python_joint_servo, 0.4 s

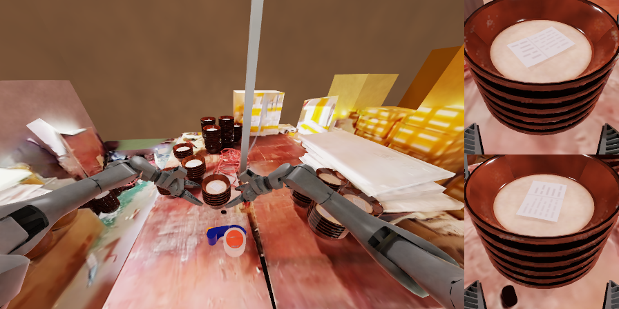R joints -25 -38 -35 -114 19 -57 40, 534 20 83, 29 65 -70, 91 -42 0, 119. L joints 14 64 46 -85 -31 13 -63, 550 196 82, 19 -69 -70, -97 -26 0, 119. Base. Camera 42 23 644, 86 -1 -51, 0 -100 0
right.servo_j([-0.436, -0.670, -0.610, -1.985, 0.340, -1.002, 0.696])
right.gripper.move(0.119)
left.servo_j([0.241, 1.118, 0.809, -1.485, -0.537, 0.233, -1.094])
left.gripper.move(0.119)
base.move(0.000, 0.000, 0.000)

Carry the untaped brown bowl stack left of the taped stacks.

right.servo_j([-0.436, -0.664, -0.619, -1.967, 0.332, -0.985, 0.692])
left.servo_j([0.238, 1.105, 0.816, -1.479, -0.527, 0.236, -1.087])
